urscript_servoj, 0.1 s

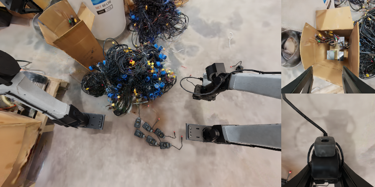R joints 5 96 34 -30 0 16, 206 -306 137, -3 0 -100, -18 -98 1, 41. L joints 25 116 133 -80 18 65, 435 473 466, 52 -10 -85, -61 -74 -29, 50. Camera 49 -2 738, 23 7 -97, 10 -99 -4
servoj([0.0910, 1.6816, 0.5917, -0.5187, 0.0023, 0.2708]) # right
rq_move(148) # right
servoj([0.4406, 2.0173, 2.3219, -1.4042, 0.3214, 1.1309]) # left
rq_move(126) # left

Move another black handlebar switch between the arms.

servoj([0.2915, 1.6195, 0.5416, -0.5180, -0.0064, 0.5243]) # right
rq_move(255) # right
rq_move(125) # left
